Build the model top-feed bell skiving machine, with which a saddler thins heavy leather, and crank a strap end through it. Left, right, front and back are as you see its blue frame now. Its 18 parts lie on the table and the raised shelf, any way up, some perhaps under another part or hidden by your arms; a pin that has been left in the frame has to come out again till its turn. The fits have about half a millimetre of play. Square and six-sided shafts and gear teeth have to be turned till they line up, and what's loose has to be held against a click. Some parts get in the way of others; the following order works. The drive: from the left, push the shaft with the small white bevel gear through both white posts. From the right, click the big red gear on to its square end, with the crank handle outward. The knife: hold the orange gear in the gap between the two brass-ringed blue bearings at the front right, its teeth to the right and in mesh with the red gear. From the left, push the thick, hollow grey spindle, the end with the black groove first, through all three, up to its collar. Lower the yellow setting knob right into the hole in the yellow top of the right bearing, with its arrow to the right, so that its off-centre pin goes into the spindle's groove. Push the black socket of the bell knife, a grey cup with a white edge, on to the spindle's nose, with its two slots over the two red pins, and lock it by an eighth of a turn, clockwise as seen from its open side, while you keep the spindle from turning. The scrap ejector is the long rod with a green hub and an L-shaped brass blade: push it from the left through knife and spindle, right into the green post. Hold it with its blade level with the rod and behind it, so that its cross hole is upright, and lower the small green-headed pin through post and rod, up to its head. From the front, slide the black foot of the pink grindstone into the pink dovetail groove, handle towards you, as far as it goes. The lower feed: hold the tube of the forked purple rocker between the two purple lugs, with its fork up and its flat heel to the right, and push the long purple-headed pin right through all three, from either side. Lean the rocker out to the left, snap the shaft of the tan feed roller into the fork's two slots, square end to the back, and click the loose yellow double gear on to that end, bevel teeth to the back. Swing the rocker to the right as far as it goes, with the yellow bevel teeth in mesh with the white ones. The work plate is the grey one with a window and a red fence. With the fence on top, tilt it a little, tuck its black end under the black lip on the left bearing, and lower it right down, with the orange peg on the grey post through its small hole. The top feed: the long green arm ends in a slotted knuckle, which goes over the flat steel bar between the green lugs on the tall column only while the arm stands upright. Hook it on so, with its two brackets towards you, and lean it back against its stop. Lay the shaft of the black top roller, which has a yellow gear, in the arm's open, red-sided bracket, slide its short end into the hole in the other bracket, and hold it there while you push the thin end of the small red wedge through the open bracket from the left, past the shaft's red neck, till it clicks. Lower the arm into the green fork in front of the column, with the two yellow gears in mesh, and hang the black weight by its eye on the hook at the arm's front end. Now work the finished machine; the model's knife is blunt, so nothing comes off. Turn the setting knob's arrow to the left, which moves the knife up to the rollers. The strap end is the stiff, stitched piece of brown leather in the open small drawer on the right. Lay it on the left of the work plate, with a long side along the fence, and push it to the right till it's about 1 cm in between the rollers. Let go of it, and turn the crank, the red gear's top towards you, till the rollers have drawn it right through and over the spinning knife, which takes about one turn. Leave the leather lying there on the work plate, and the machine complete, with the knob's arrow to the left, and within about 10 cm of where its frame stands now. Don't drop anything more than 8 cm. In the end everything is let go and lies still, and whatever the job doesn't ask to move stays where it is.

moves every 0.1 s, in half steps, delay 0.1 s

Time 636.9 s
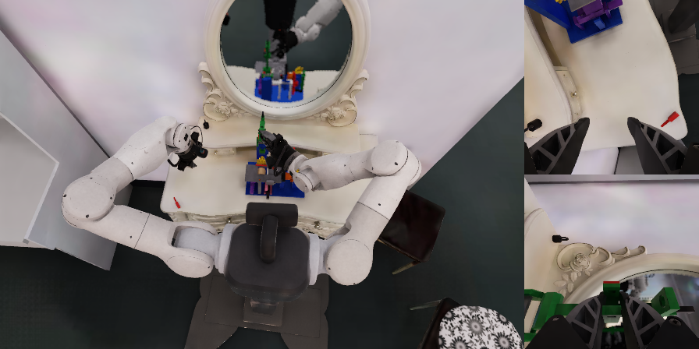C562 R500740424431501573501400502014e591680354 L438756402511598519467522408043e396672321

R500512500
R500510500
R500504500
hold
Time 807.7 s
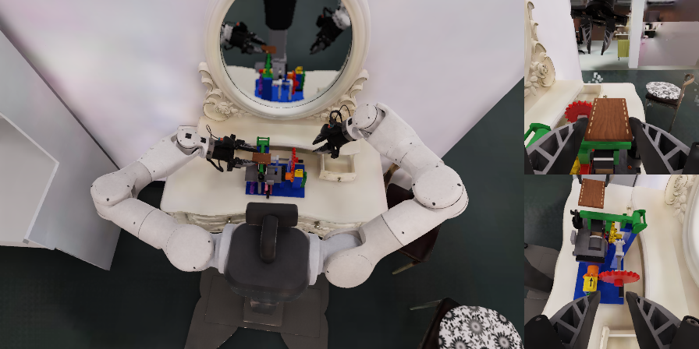C562 R551745408442581512503487599031e609669328 L495750401595531496495502400045e394704339

R505528508501500510500 L471508508
R507528509501500508500 L471506508500500496490
R505528510501500508500 L471506508
R503528510501500510500 L471506508
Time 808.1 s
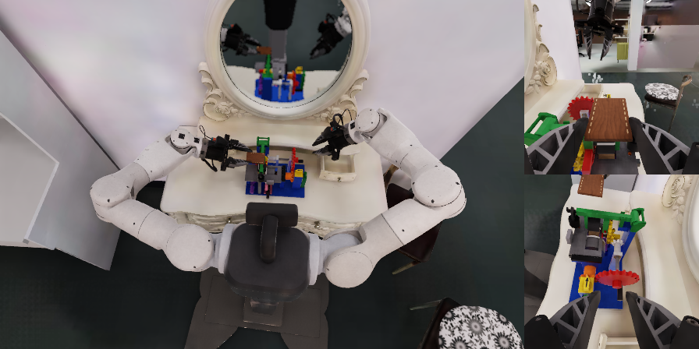C562 R552750409437577513503486599031e610673330 L489752402596529495495501400045e394705338

R503522508499502508500 L479502508500500498490
R503522508499502506500 L486512505
R503524508501500508500 L488522505
R505530508501500508500 L490526503498500498490
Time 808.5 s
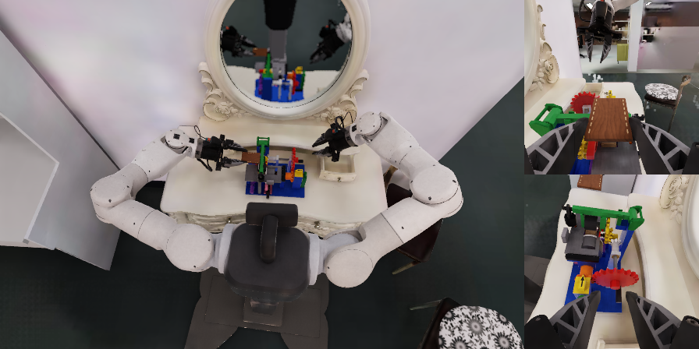C562 R552754411433573513504486599031e611676332 L485754403596528495495501400045e394706338

R505530508501500508500 L488526503
R503530508501500508500 L488526503
R503530508501500508500 L488524505
R503530508501500508500 L490524505
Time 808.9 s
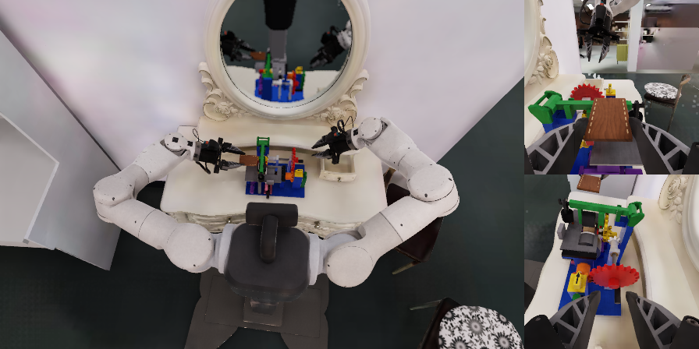C562 R553760412429569513504485599031e611680334 L483759404596528495495501400045e394707339

R503524508500500506500 L492520503500500498490
R503524508500500506500 L496522502
R503526508501500508500 L500526502
R503532508499500508500 L502528502
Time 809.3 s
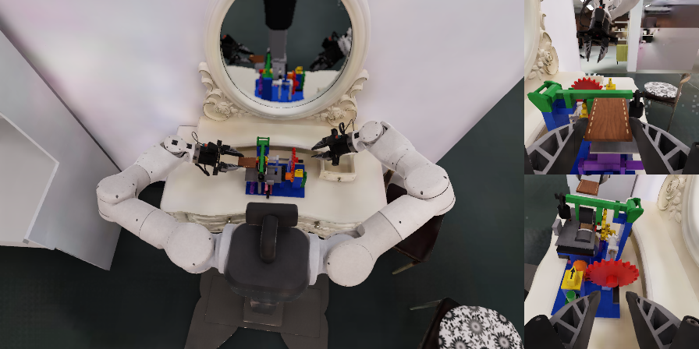C562 R553765414425565514504484599031e611684337 L482764404596527495494500400045e395709341

R503532508499500508500 L500528502
R501530508501500508500 L500530502
R502530506501500508500 L500530502
R500530506500500506500 L500528502
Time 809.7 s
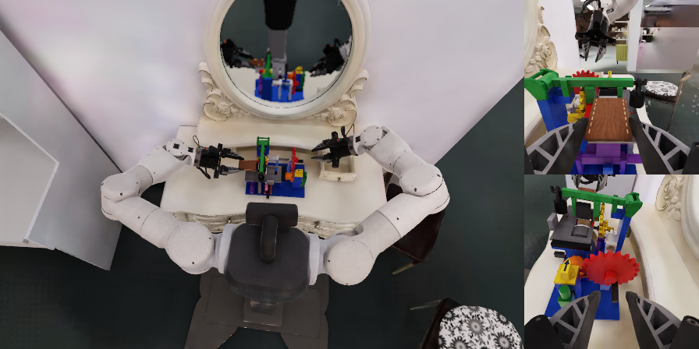C562 R554770416422560514505484599031e611689340 L482770404596527495494500400045e396711342

R500526506500500506500 L500524504
R500522506500500506500 L500514504
R502522506500500506500 L500504502
R500522506
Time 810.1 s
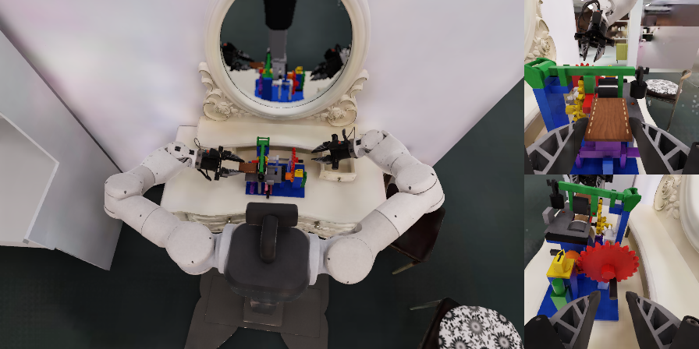C562 R555775417419557515506483598031e610693342 L482773404596527495494500400045e397712344

R500520504498498504500
R498516504500498504500
R500516504500500504500
R498514504
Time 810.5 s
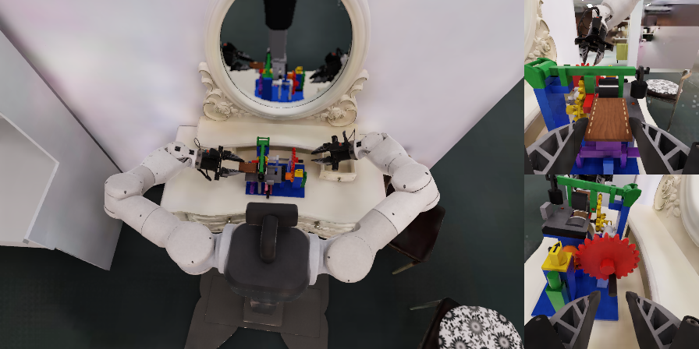C562 R555778418417555514506483598031e609697344 L482773404596527495495500400045e397712344

R498512502500500504500
R498510502
R500512502
R498510502500498502500
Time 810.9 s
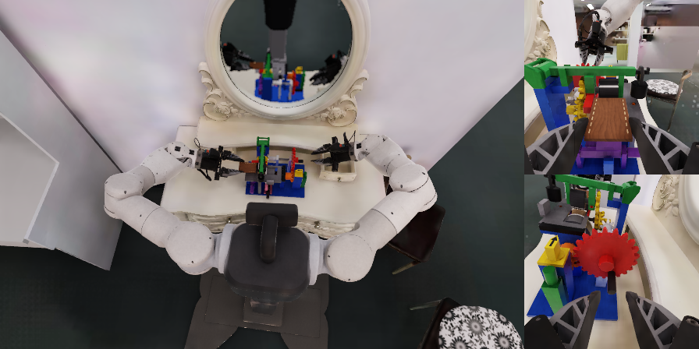C562 R555780418417553515507483598031e609699345 L482773404596527495495500400045e397712344

R498510502
R498510502498500502500
R498510502498500504500
R498510502
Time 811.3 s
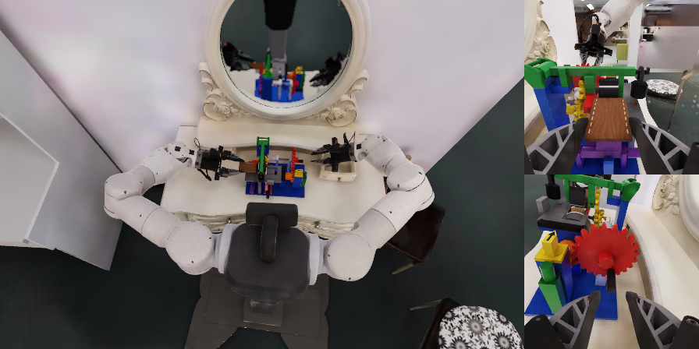C562 R555782419415551514506484598031e608701346 L482773404596527495495500400045e397712344

R498512502
R498510502500500502500
R498510502500500504500
R498508502
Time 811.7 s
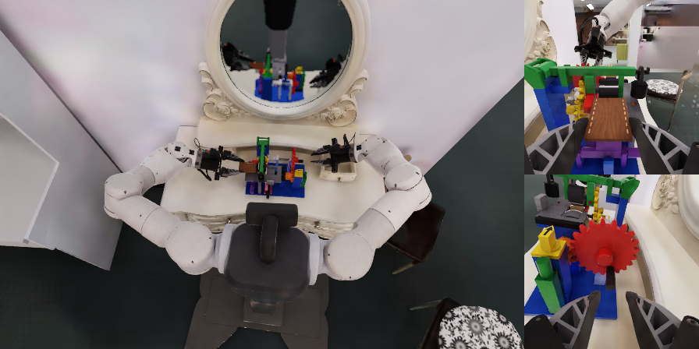C562 R556784419415550514507484598031e607703347 L482773404596527495495500400045e397712344

R496504500
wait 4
L502504500
L502508500
L502512500
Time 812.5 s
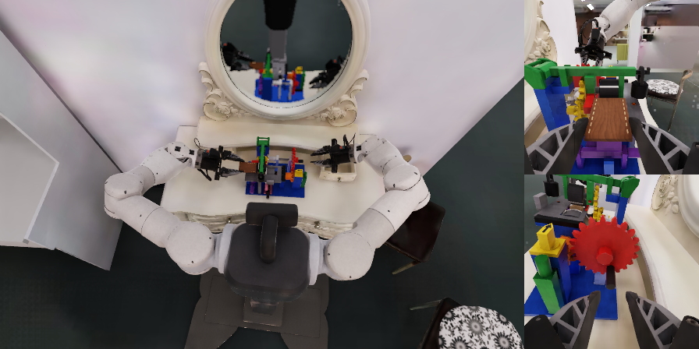C562 R555784419414549514507484598031e607704348 L482773404596526495494501400045e398712344

L500514500
L502512500502500500490
L502512500
L502510500
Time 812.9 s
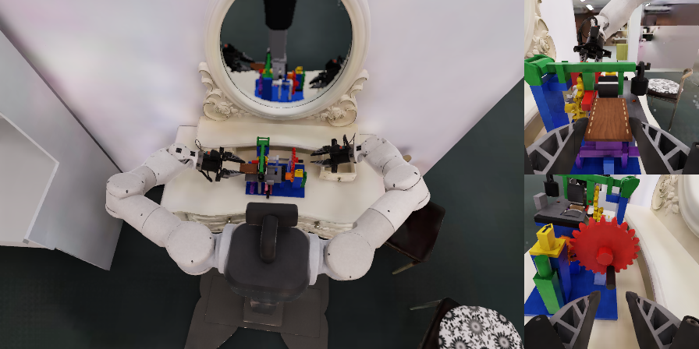C562 R555784419414549514507484598031e607704348 L483775404596526495494502400045e398713345

L502508500
L502508502
L502508502
L500506502
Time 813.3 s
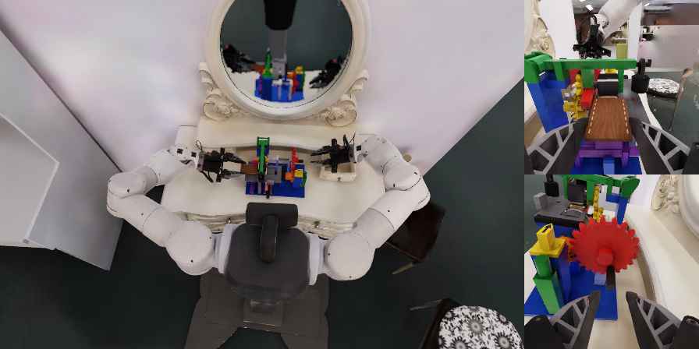C562 R555784419414549514507484598031e607704348 L483776404596526495494502400045e399713345

hold
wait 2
L504502500
L508502499
L510502497
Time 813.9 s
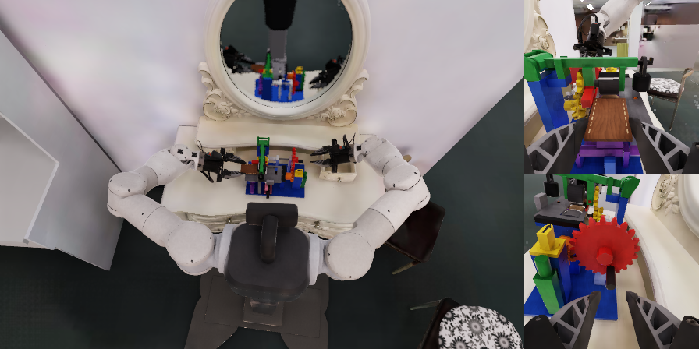C562 R555784419414549514507484598031e607704348 L484777404596526495495502400045e399714346

L510500497
L510500497
L512500499
L512500499
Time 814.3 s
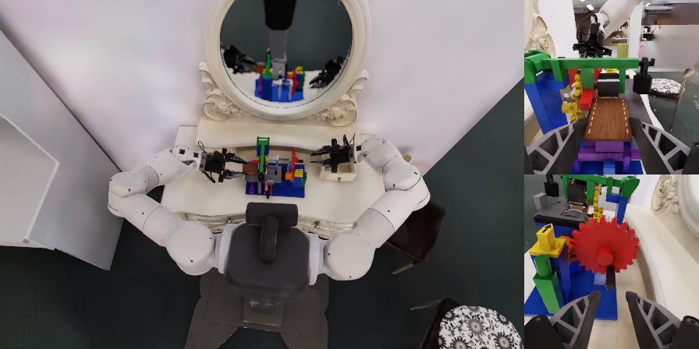C562 R555784419414549514507484598031e607704348 L486777404596526495495502400045e399714346

L510500497
L510500497
L512500499
L500500500
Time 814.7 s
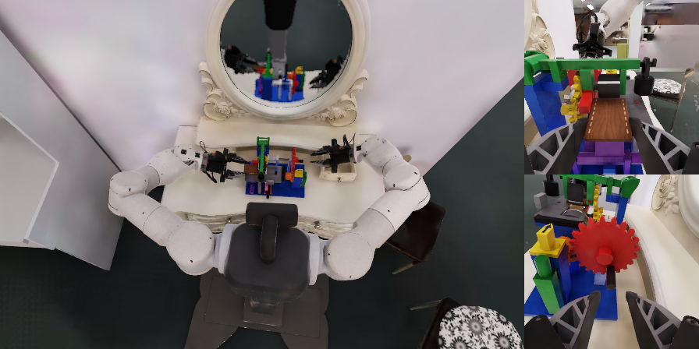C562 R555784419414549514507484598031e607704348 L487777404596526495495502400045e399714346

L500500500
hold
hold
hold
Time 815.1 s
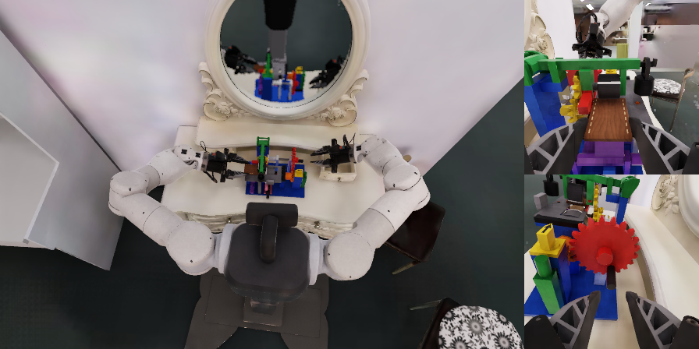C562 R555784419414549514507484598031e607704348 L487777404596526495494502400045e400714347

L504500500
L506500500
L508500499
L510500499
L510500499
L510500499
L510500499
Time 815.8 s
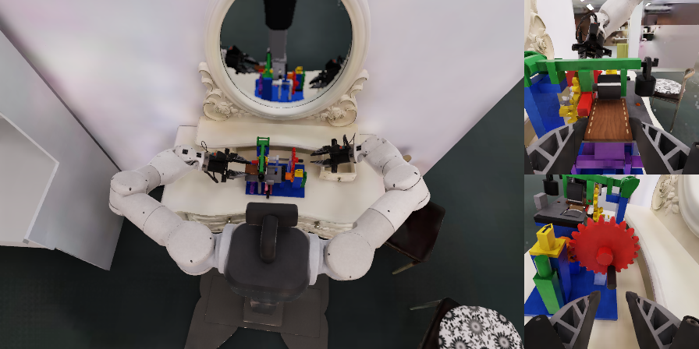C562 R555784419414549514507484598031e607704348 L488777404596526495495502400045e400714347

L510500499
L510498499
L510498499
L508500499
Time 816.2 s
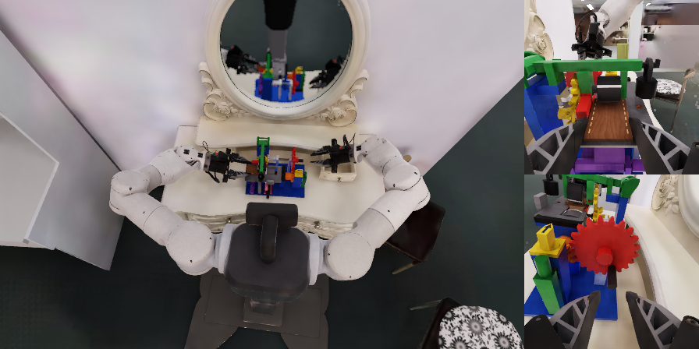C562 R555784419414549514507484598031e607704348 L490777404596527495495501400045e400714347

L504500500
hold
hold
hold
L502498500500500500514
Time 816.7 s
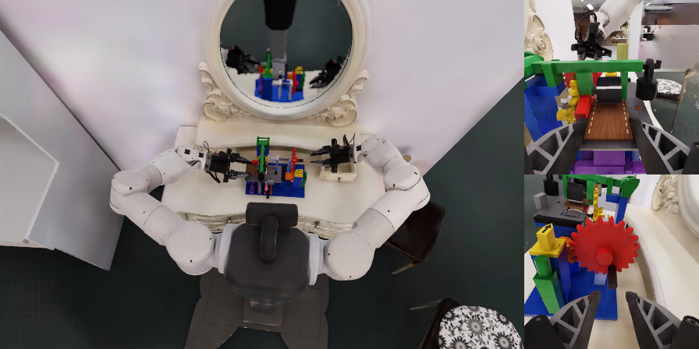C562 R555784419414549514507484598031e607704348 L490777404596527495494501400045e400714347

L502498500500500500506
L500500500500500500505
L500500500
hold
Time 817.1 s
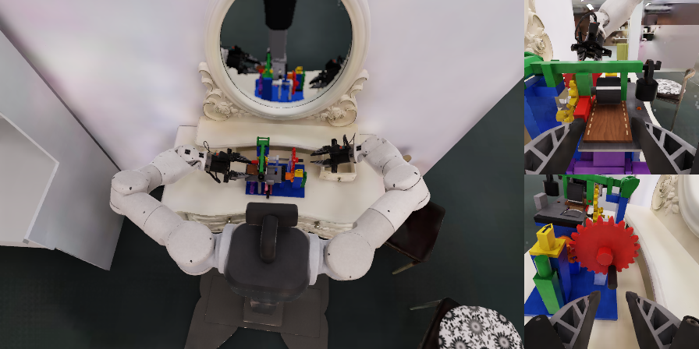C562 R555784419414549514507484598031e607704348 L490777404596526495494501400051e400714347

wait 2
L478492500
L460488501
L464490507
L472490506
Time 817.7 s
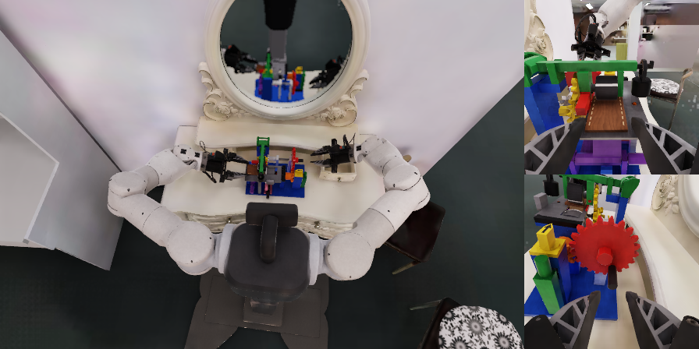C562 R555784419414549514507484598031e607704348 L485776403596527495494501400051e399713345

L472488504
L470490506
L476490504
L478492504
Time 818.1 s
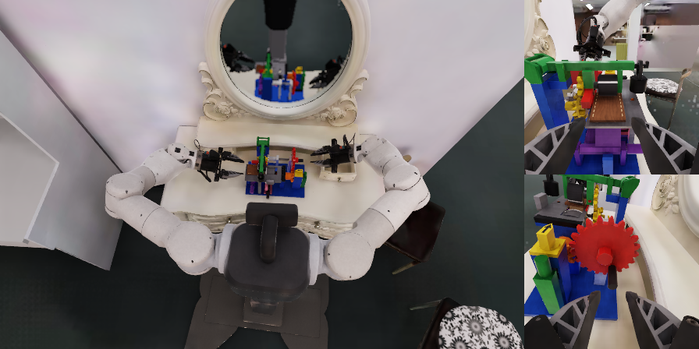C562 R555784419414549514507484598031e607704348 L480775403596527495494501400051e397713344

L482492505
L486494505
L488494503
L488494503
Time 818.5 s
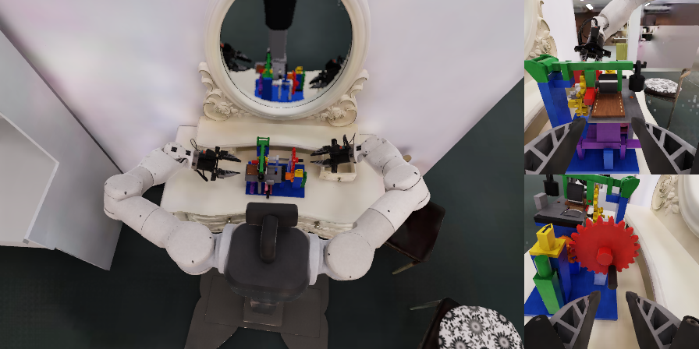C562 R555784419414549514507484598031e607704348 L478774404596527495494501400051e397712343

L486494503
L488494503
L492496503
L496496504
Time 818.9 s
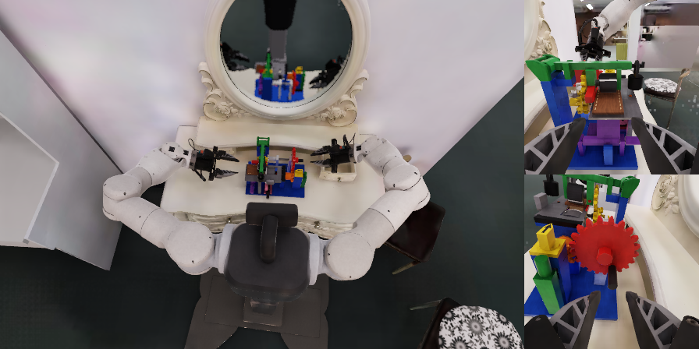C562 R555784419414549514507484598031e607704348 L476774404596527495494501400051e396712342

L498496504
L498496502
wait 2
R492506503504500500500
R482510503508500499500
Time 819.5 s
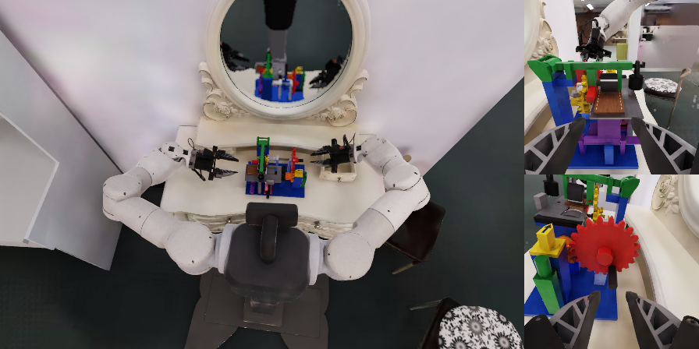C562 R555784420414549515507482598031e607704348 L476773404596527495494501400051e396712342

R480512500506498500500
R482512499504498502500
R484510501504498500500
R486510501504500500500
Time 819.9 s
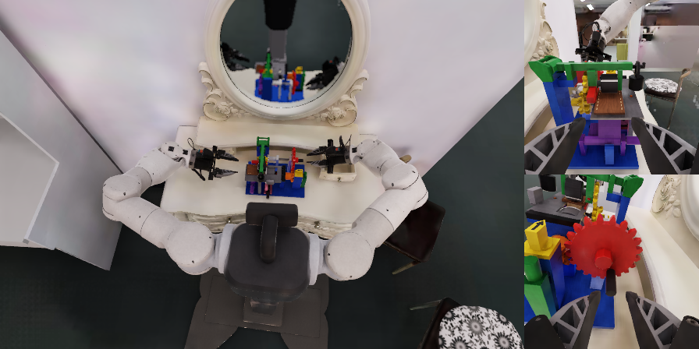C562 R551787420414548516506478597031e606704349 L476773404596527495495501400051e396712342

R490506501
R492508501502500500500
R492508501e504512496
R490508499e506514496
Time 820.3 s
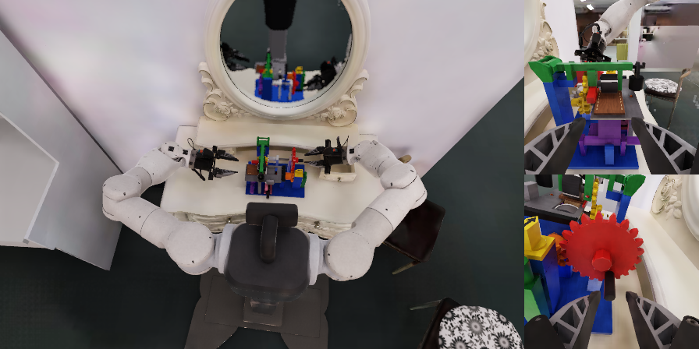C562 R548788421414548517506476597031e606705349 L476773404596527495495501400051e396712342

R492504503502500502500
R494504502
R494506500
R492506501
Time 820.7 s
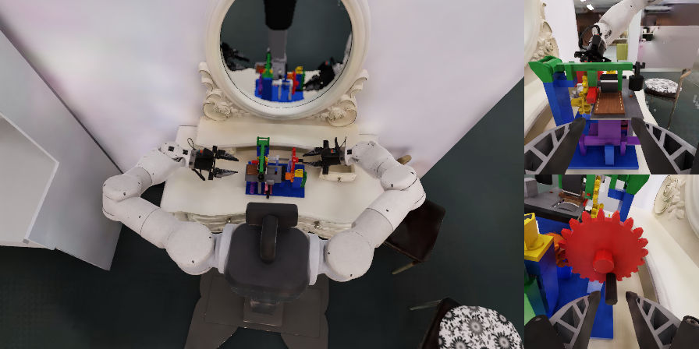C562 R547788421414547518506475597031e606707349 L476773404596527495495501400051e396712342

R492506501
R492506501
R494504502
R494504502
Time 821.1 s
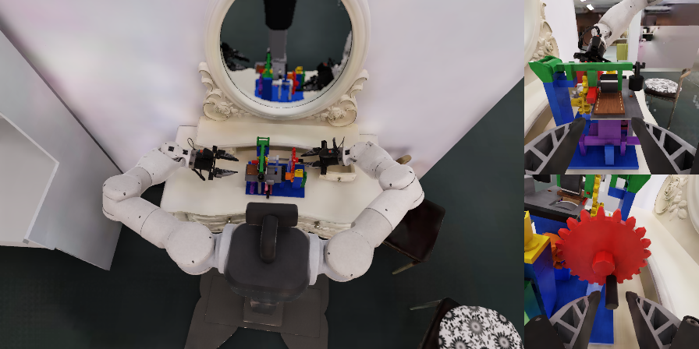C562 R545789421414547517506475597031e605708350 L476773404596527495495501400051e396712342

R494506502
R492506503e504510496
R494506502e506510496
hold
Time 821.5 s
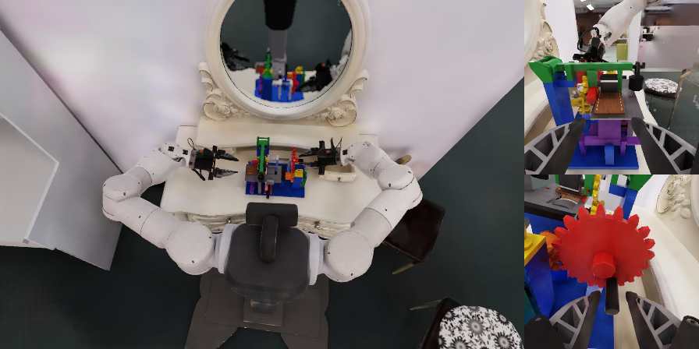C562 R543790422414547517505475597031e605709350 L476773404596527495495501400051e396712342

R504502500
R506502500502502498495
R506500500502502498495
R506500500500500500495
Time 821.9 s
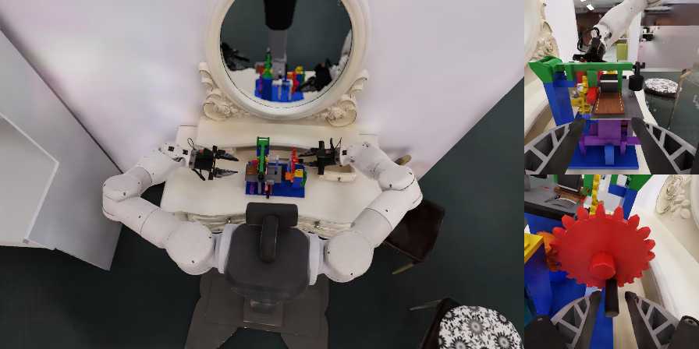C562 R543790422414547518506474596027e605709350 L476773404596527495495501400051e396712342

R504500502498500500495
R502502502500500500495
R500500500500500500495
R502500500500500500495
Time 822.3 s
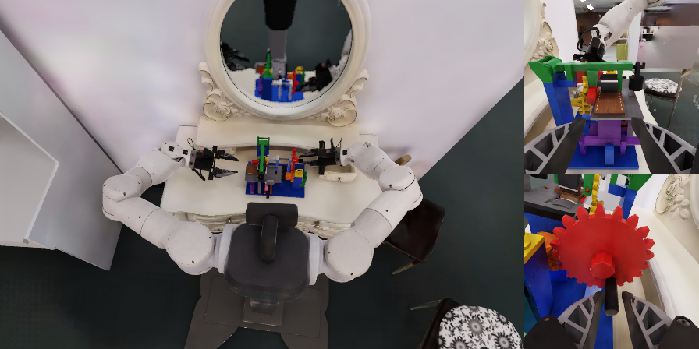C562 R543790422414547518506475597021e605709350 L476773404596527495495501400051e396712342

R502500500500500500495
R502500500500502500495
R502500500500502500495
R504500500500500498495
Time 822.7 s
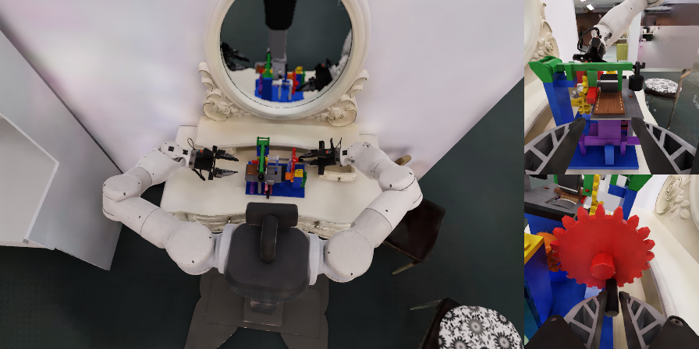C562 R543790422414547518506475597015e605709350 L476773404596527495495501400051e396712342

R506502501500500498495
R504502502500500498495
R504502500500500500508
R504502500
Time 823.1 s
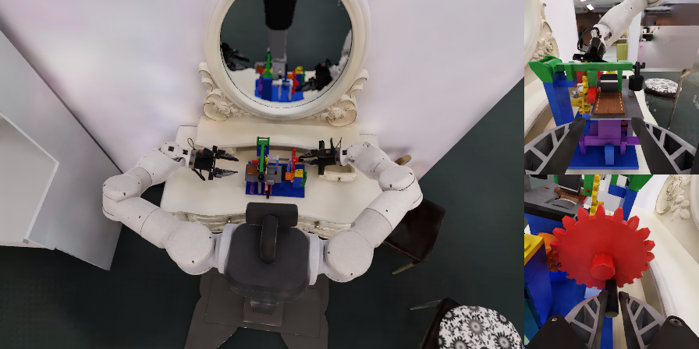C562 R543790422414547518506474596015e605709350 L476773404596527495494501400051e396712342

R504502500
R504502502
R504502502
R504502502
R504502500
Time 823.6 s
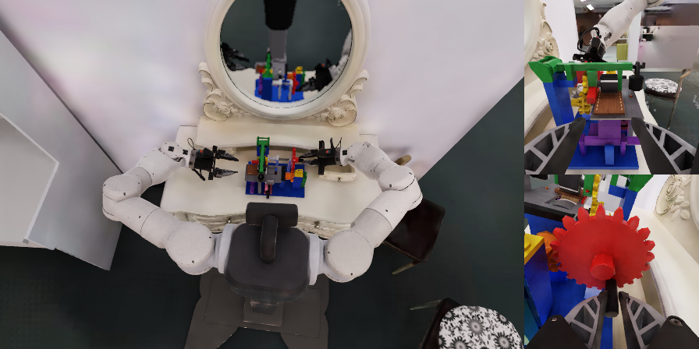C562 R543790422414547518506474596015e605709350 L476773404596527495494501400051e396712342

R504502500
R504502500
R504502500
R504502500
R504502500
R504502500
hold
R504498504
R504496506
R503496510
R501496508
R497494508
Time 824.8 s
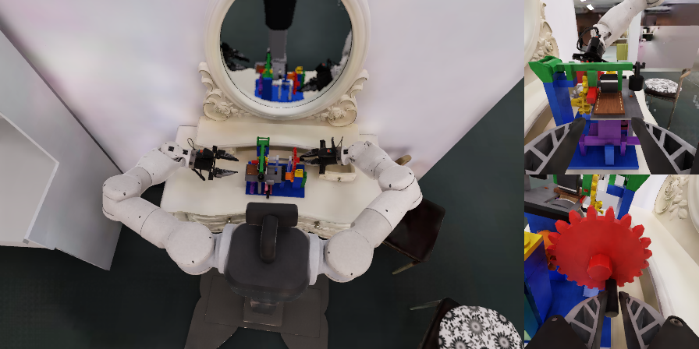C562 R545790423414548518506474596015e605709350 L476773404596527495494501400051e396712342

R493492507
R493490509
R493490507
R493488509
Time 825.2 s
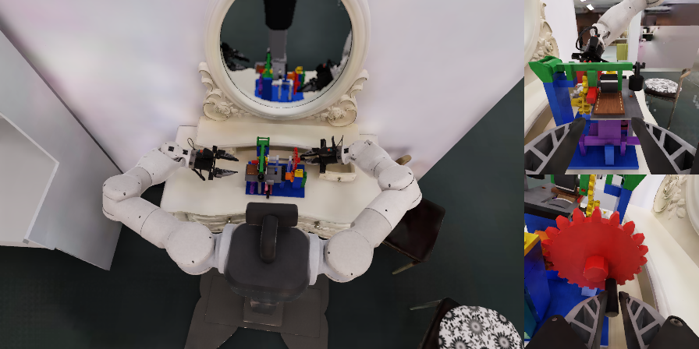C562 R545790423414548518506475597015e605709350 L476773404596527495494501400051e396712342

R493486509
R493484509
R491486509
R491486507
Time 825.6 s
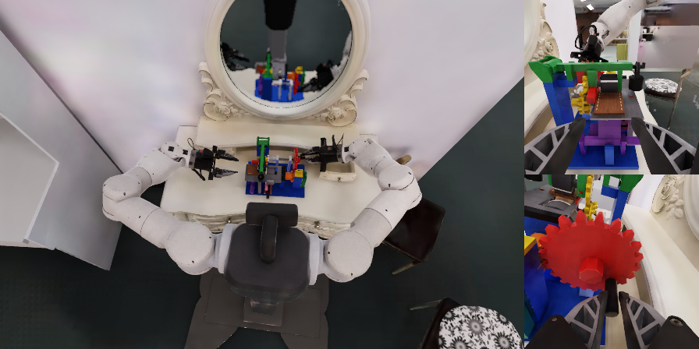C562 R545788424414548518506475597015e605709350 L476773404596527495494501400051e396712342

R491484507
R491482507
R491484507
R490486505
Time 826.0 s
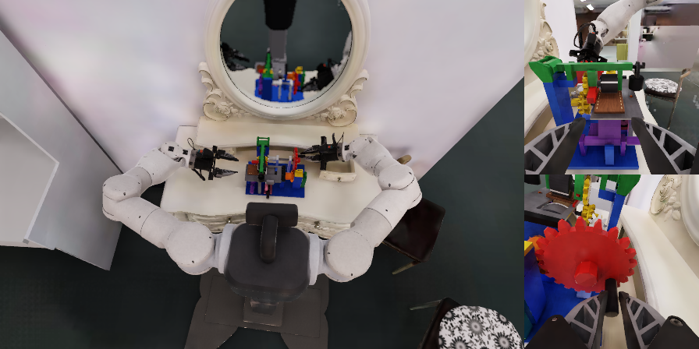C562 R545787425414548518506475597015e604708350 L476773404596527495494501400051e396712342

R492486503
R492484505
R492484503
R492488503
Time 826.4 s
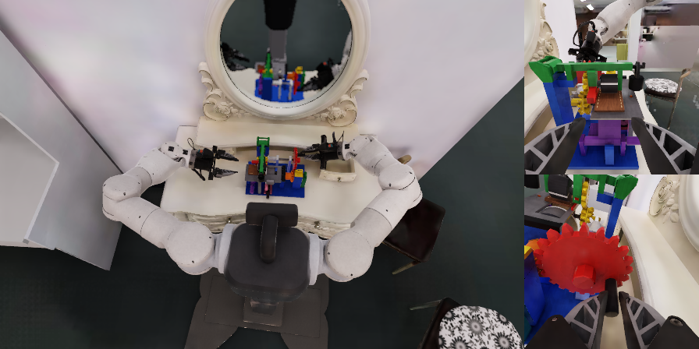C562 R545785426414548518506475597015e604708350 L476773404596527495494501400051e396712342

R492492501
R492494501
R492494501
R492494501
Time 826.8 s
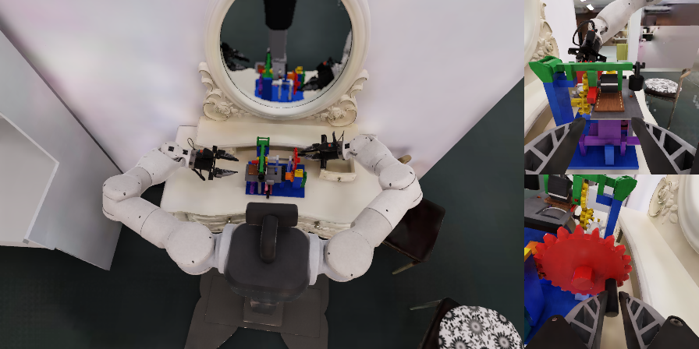C562 R545785426414548518506475597015e605707350 L476773404596527495494501400051e396712342

R492494501
R492494501
R492494501
R494496500
R496498500
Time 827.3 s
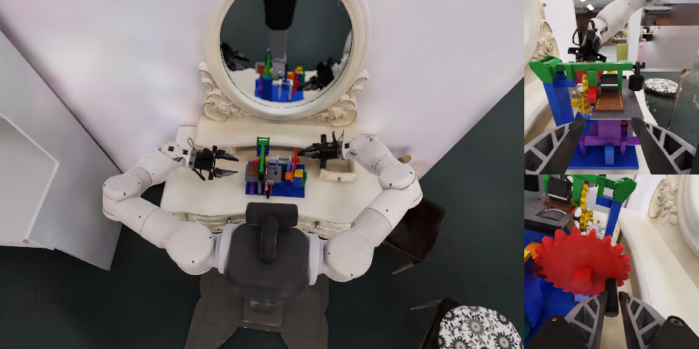C562 R545784426414548518506475597015e605707350 L476773404596527495494501400051e396712342

R496498500
R496498500
hold
hold
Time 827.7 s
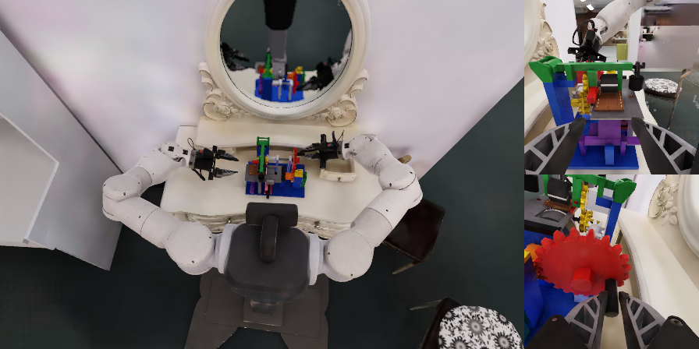C562 R544784426414548518506475597015e605707350 L476773404596527495494501400051e396712342

hold
hold
hold
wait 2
L508468503499500514473
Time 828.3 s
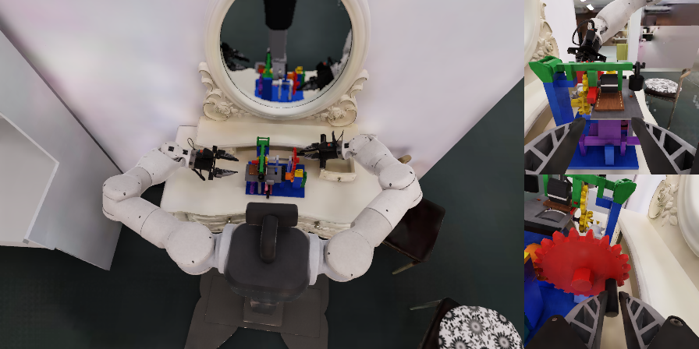C562 R544784426414547518506474597015e604707350 L476773404596527495494501400051e396710342

L514434505500502530473
L527414510503504534484
L531424507501504534500
L541442511501502534500
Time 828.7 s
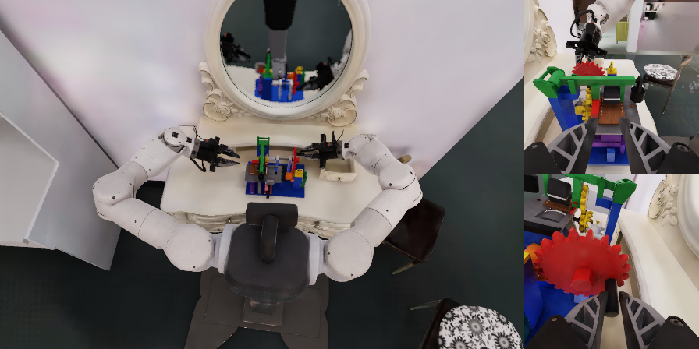C562 R544784426414547518506474597015e604707350 L479760406587548494493498400024e396703341

L551454516501502534500
L560472517499504536500
L564480523501504536500
L539490515502502522500
